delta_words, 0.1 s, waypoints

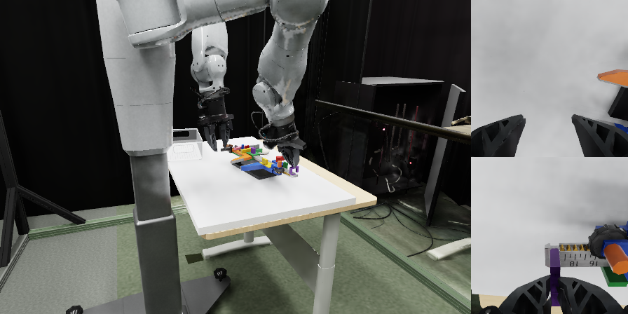R 186 323 906, 30 93 22, -53 -3 85, 7. L -50 291 974, 14 98 -14, 70 0 72, 39. Camera 422, 0 32 95, 100 0 0

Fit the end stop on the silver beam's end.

R down 1 tipright 1 close 7 L away 1 tipaway 0 open 1
